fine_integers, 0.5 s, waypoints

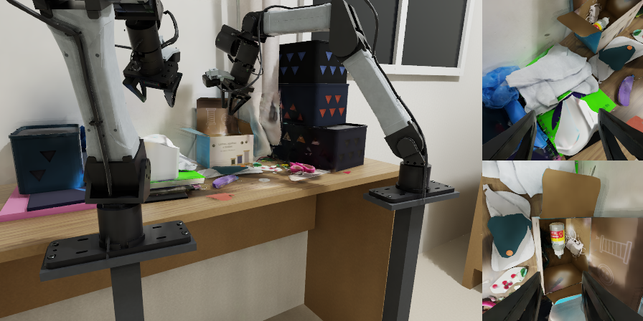R 426 -28 184, 34 23 -91, 93 6 36, 45. L 302 198 219, 60 -21 -77, -52 -84 -17, 67. Camera -485 322 251, 89 -38 -23, -40 -92 0
42605,-2819,18438,19885,22118,6153,4491,30205,19766,21850,27953,-8908,10539,6724

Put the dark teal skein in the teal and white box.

41896,-2698,20339,19693,22077,6726,4546,30165,19699,21884,27911,-8944,10533,6731
